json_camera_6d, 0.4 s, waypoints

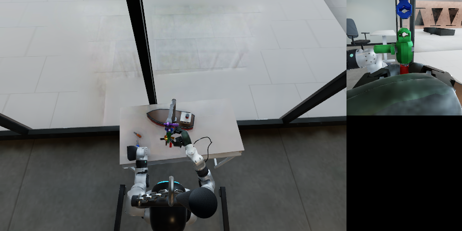R -20 114 941, -99 -11 4, 12 -90 43, 12, tips -28 77 130, -23 91 128, -57 44 58. L -224 204 1099, 11 -15 98, -99 -10 10, 35, tips 24 55 122, 24 94 126, 50 34 46. Camera 1100, 1 -42 -91
{"right": {"position": [-0.020, 0.114, 0.941], "rotation": [0.014, -0.427, -0.904, 0.118, -0.897, 0.426], "gripper": 0.012, "thumb": [-0.028, 0.077, 0.130], "index": [-0.023, 0.091, 0.128], "middle": [-0.057, 0.044, 0.058]}, "left": {"position": [-0.224, 0.204, 1.099], "rotation": [-0.083, 0.984, 0.155, -0.991, -0.099, 0.095], "gripper": 0.035, "thumb": [0.024, 0.055, 0.122], "index": [0.024, 0.094, 0.126], "middle": [0.050, 0.034, 0.046]}}

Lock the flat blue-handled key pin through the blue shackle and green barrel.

{"right": {"position": [-0.020, 0.114, 0.941], "rotation": [0.014, -0.427, -0.904, 0.118, -0.897, 0.426], "gripper": 0.000, "thumb": [-0.028, 0.077, 0.130], "index": [-0.023, 0.091, 0.128], "middle": [-0.057, 0.044, 0.058]}, "left": {"position": [-0.225, 0.207, 1.106], "rotation": [-0.084, 0.984, 0.154, -0.991, -0.098, 0.089], "gripper": 0.014, "thumb": [0.022, 0.063, 0.121], "index": [0.023, 0.089, 0.125], "middle": [0.050, 0.034, 0.046]}}
